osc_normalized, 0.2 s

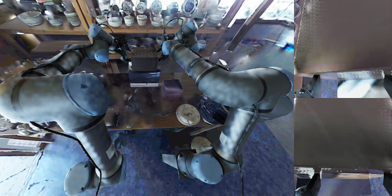R 786 -139 301, 22 57 -79, 96 -1 26, 88. L 786 91 301, 36 -57 -74, -90 0 -44, 88. Camera 81 6 760, 52 -6 -85, -5 -100 3

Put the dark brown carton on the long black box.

[-0.001, -0.042, -0.001, 0.000, 0.000, 0.000, -1.00, 0.000, 0.041, -0.002, 0.000, 0.000, 0.000, -1.00]
